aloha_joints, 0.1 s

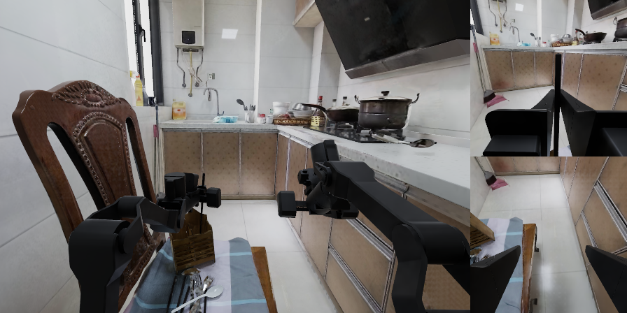R joints -1 71 75 -44 0 1, 357 -205 277, 76 0 -65, -2 -100 -2, 86. L joints -5 106 70 37 12 0, 557 110 277, 95 -30 4, -30 -95 -1, 5. Camera -217 -6 555, 98 0 -21, 0 -100 0
[-0.093, 1.847, 1.228, 0.653, 0.205, -0.003, 0.05, -0.018, 1.237, 1.306, -0.773, -0.007, 0.015, 1.00]

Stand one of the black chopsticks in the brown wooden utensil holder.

[-0.098, 1.923, 1.090, 0.870, 0.201, -0.002, 0.00, -0.018, 1.237, 1.306, -0.773, -0.007, 0.015, 1.00]
